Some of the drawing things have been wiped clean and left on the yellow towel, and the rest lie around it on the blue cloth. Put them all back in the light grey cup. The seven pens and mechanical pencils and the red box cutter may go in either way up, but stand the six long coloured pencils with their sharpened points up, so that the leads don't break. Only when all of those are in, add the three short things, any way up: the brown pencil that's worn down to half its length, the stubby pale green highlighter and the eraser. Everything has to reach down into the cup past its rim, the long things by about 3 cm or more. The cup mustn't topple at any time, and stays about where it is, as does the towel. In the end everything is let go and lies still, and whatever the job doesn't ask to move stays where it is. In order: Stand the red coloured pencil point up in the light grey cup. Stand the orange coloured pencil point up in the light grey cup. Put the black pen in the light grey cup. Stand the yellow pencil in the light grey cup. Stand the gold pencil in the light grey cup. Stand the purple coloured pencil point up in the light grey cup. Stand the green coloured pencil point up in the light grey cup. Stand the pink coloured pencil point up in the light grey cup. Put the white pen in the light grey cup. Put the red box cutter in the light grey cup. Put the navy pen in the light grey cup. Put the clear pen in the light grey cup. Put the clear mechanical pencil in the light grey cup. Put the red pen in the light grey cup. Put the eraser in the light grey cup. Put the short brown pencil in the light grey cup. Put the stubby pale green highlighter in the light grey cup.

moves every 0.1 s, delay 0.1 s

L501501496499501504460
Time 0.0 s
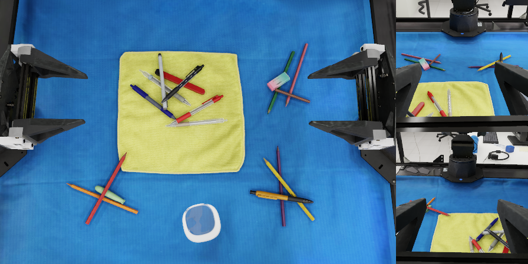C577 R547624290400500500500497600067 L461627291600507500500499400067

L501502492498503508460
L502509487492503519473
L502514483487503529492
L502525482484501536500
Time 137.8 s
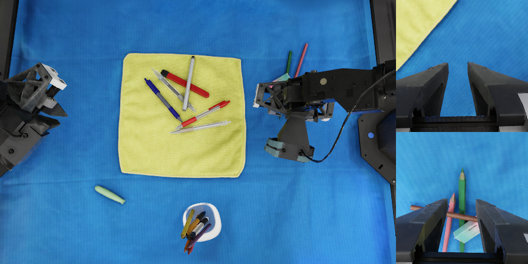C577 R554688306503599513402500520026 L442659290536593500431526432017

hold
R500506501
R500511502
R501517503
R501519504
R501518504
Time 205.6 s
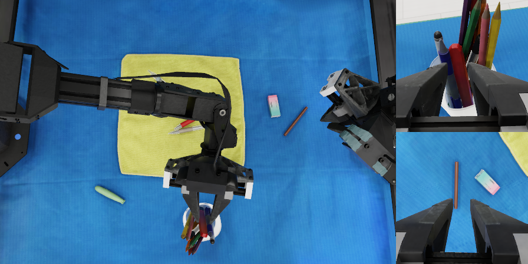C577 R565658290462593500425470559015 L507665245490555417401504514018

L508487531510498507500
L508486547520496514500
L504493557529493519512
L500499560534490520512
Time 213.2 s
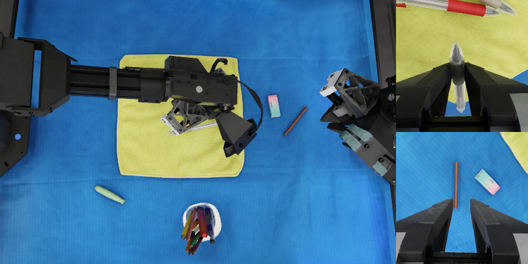C577 R565658290462593500425470559015 L498679302465593511430482431009

L511437448468515491491
L511439446467515490491
L510440445467516487491
L509442444467517486491
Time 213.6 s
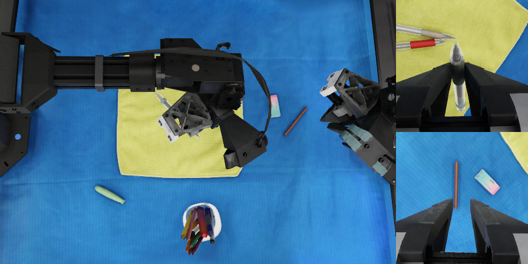C577 R565658290462593500425470559015 L501663285471594479418465454009

L509444443466517483491
L509445442465518481491
L508448443464518477491
L507451445463518474491
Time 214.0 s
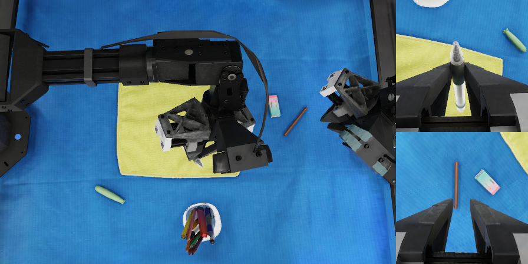C577 R565658290462593500425470559015 L504649267481583448406469486009

L505458449463517471491
L502466453463516471491
L500479459470511476491
L500489464476508481491
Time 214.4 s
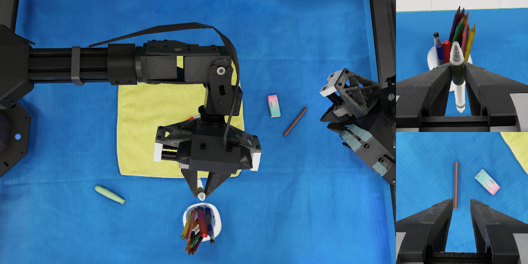C577 R565658290462593500425470559015 L506641252491561421401501512009

L498496475486504488491
L497499483493502494491
L496495489496501497491
L497490492497501496491
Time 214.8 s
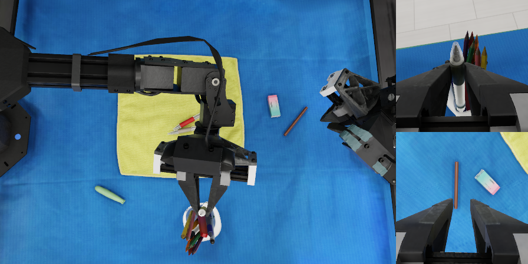C577 R565658290462593500425470559015 L506644247494553415401510513009

L497488493498501497491
L498487493498502497491
L497486493498502497491
L498486493498502497491
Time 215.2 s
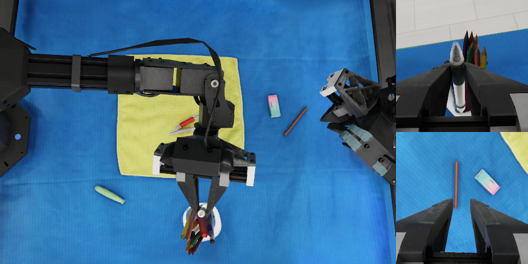C577 R565658290462593500425470559015 L506644247494552415401510513009

L499488494498501497491
L499492496
L500494498
L501497500
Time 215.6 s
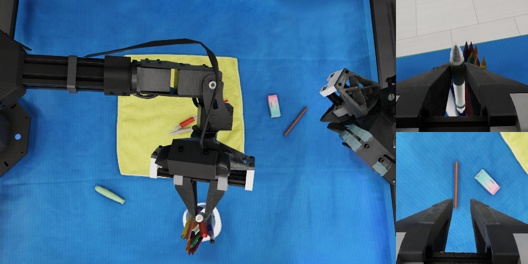C577 R565658290462593500425470559015 L505641246494551414402512514009

hold
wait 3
L500504500
L500509499
L500522500
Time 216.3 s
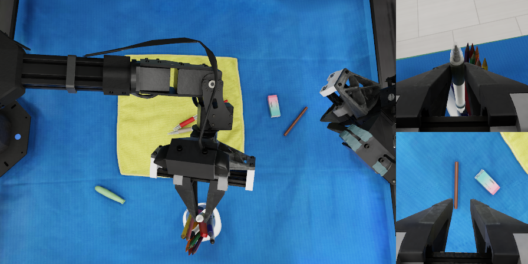C577 R565658290462593500425470559015 L506641246495551414402514514009

L499535501
L499543502
L499548503501500504491
L499546502501500504491
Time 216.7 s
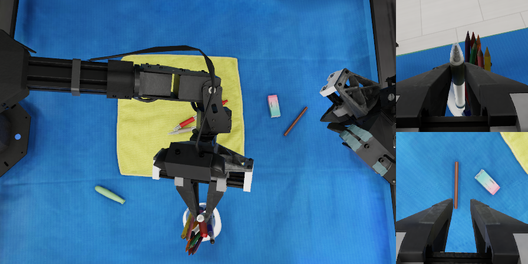C577 R565658290462593500425470559015 L506650246496551414403517515009

L498541502500499504491
L497533502500499504491
L497526502500499504491
L497519501500500504491
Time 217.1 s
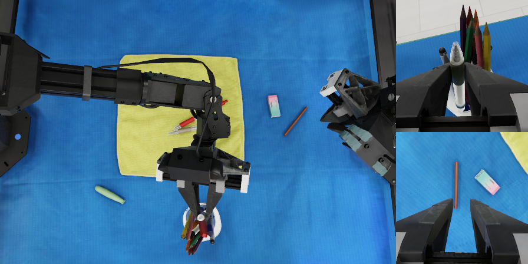C577 R565658290462593500425470559015 L506658246496551414403517515009

L497516501500500504491
L497513501500500504491
L497512501500500504491
L496511501500500504491
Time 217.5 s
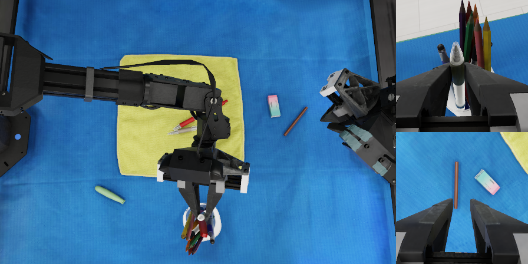C577 R565658290462593500425470559015 L507659246496551414402517515009

L496512501500500504491
L497510501500500503491
L498506501
L499503501
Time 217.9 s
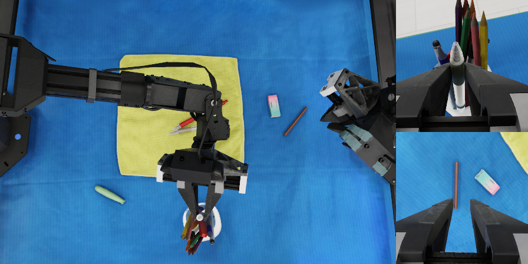C577 R565658290462593500425470559015 L506662246494551414402514515009

hold
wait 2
L500500501500499500514
L500500501500499500511
L500499500500500500508
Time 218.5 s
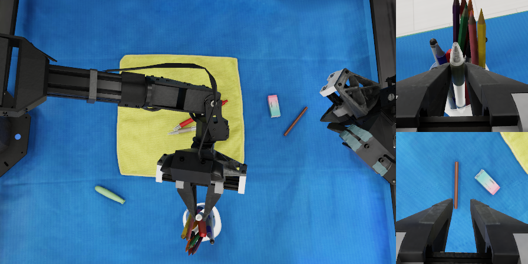C577 R565658290462593500425470559015 L505662246494551414402513515019

hold
hold
L501498501
L505494506
L508489513
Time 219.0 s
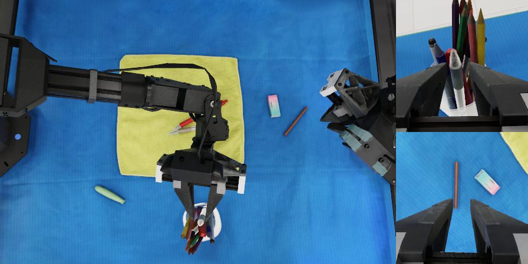C577 R565658290462593500425470559015 L505662246493551414402513515019

L514488530509493512500
L517491543517487525500
L518498549525480533508
L516505549529476536508
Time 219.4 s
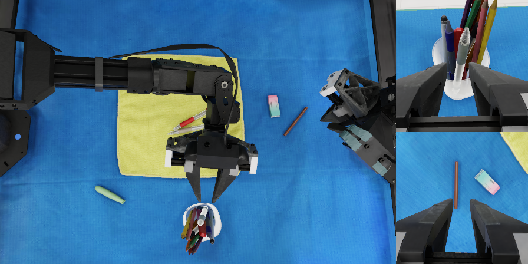C577 R565658290462593500425470559015 L510659258490562422401484500022

L514513548531471534505
L513518547532469531500
L512523548533466527500
L511526548533463524500
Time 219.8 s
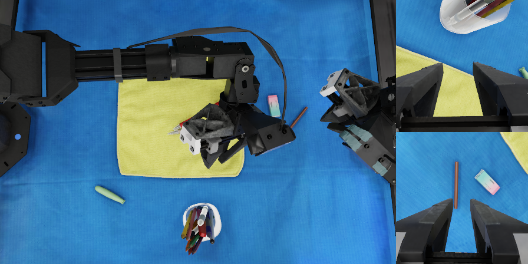C577 R565658290462593500425470559015 L514666274484582445426453451026

L510528545533460520500
L510528543534458517500
L510530539534457512500
L510530534534457509500
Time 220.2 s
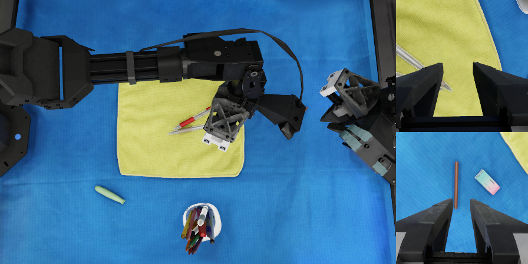C577 R565658290462593500425470559015 L516677290483594472478468408026

L509527526528464504500
L507526519523471502500
L505521511515483500500
L503518507509492500500
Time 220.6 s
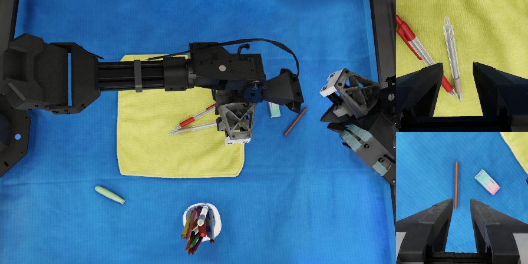C577 R565658290462593500425470559015 L519685299485599492519495402026

L501510503505498500500
L501505501504500500500
hold
L501501499
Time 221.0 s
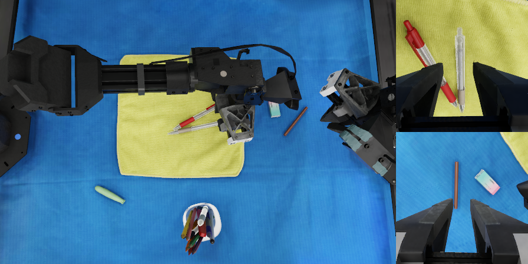C577 R565658290462593500425470559015 L519688300485599494522497402026

L501500498
L501500498
L501500497
hold
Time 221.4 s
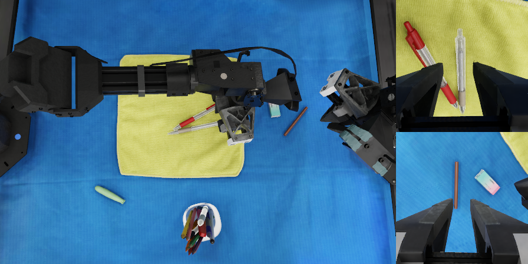C577 R565658290462593500425470559015 L519688299485599496521499402026

hold
hold
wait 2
L499503500
L497507499499499500500
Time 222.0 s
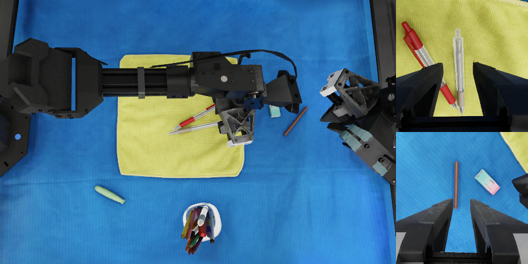C577 R565658290462593500425470559015 L519689299485599496521500402026

L497512499
L497515499500498499500
L498512500
L499510500
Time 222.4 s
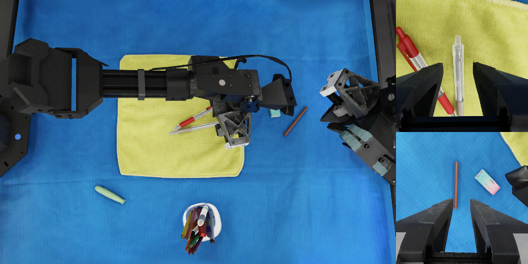C577 R565658290462593500425470559015 L517695299485599496522500403026

L500505500
L501503500
L500501500
hold
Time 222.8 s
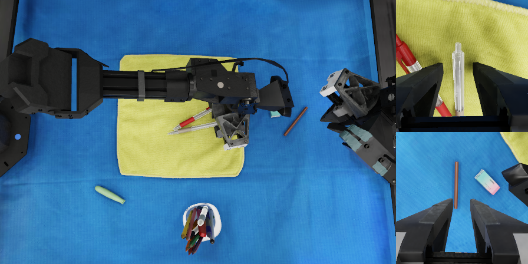C577 R565658290462593500425470559015 L517696299485599496523500403026

hold
hold
hold
hold
hold
L501498500
L501498500
L501498500
L501498500
L501498500
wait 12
L501499500500501500485
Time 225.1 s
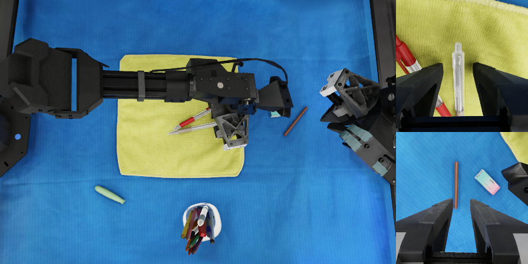C577 R565658290462593500425470559015 L517697299485599496523500403026

L501499500499501500485
L501502501500500500490
L500505501
L499506501
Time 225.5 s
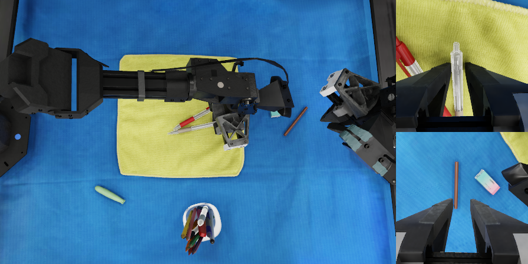C577 R565658290462593500425470559015 L518696299486599496522499403012

L499505500
L498505500
L498505500
L498505500
L498505500
L498505500
L498505500
L498505500
L498505500
L498504500
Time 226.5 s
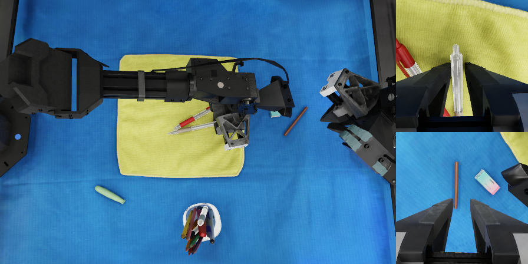C577 R565658290462593500425470559015 L518697299486599496522499403012

L498503500
L498503500
L498503500
L499502500
L499502500
hold
L499501500500500500488
L499501500499500500488
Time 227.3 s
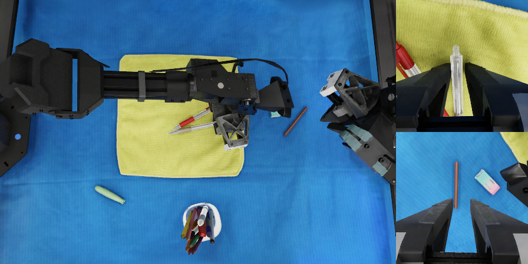C577 R565658290462593500425470559015 L518697299486599496522499403007

L499501501500500500493
L500500500500500500494
L500500500500500500494
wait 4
L499495500
L498489499
L496473493499502500494
L496456488498503499494
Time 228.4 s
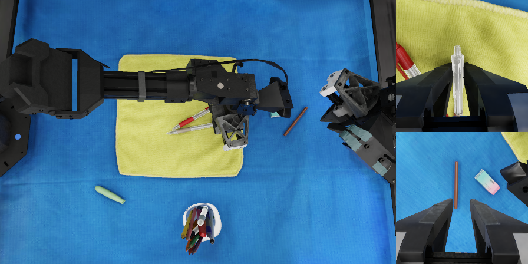C577 R565658290462593500425470559015 L516696299483599496522499403007

L495438478488513496494
L494429467480523494494
L494428461473530491494
L494431459470532489494
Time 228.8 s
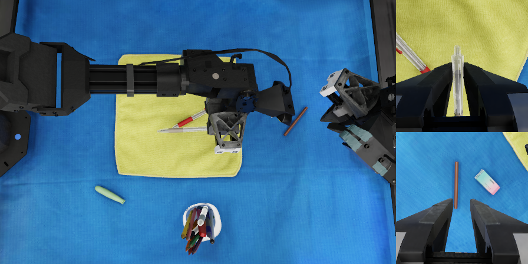C577 R565658290462593500425470559015 L512680289481596480499479402007

L496433457469532485494
L496433457468532482494
L497435457467531478494
L497437457467530476494
